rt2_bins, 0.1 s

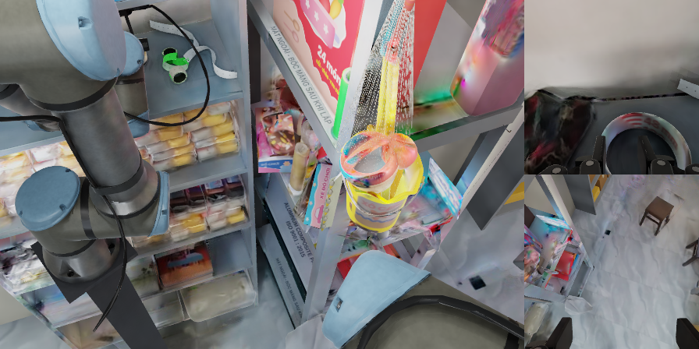R 371 -370 657, 46 0 -89, -1 -100 0, 88. L 313 611 419, 28 77 -58, 92 -39 -8, 31. Camera -20 -288 1197, 37 43 -82, 75 -66 0

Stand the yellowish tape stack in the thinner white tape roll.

0 128 128 128 128 128 128 0 135 113 129 131 127 124 154
